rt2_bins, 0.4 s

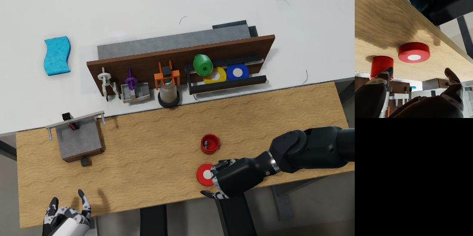R 334 -54 46, 42 53 -74, -75 66 4, 78, tips 6 80 176, 8 173 185, -6 95 121, -25 98 124, -43 98 120. L 309 287 161, 92 21 -34, 21 -98 -3, 45, tips 4 109 164, 5 176 168, 14 112 108, 34 115 106, 51 120 104. Camera 182 60 1021, 31 -4 -95, -13 -99 0

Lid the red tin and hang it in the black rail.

0 128 129 128 128 128 128 39 128 128 128 128 128 128 128 128 128 128 128 128 128 128 128 128 128 128 128 128 128 123 128 128 128 128 128 128 128 128 128 128 128 128 128 128 128
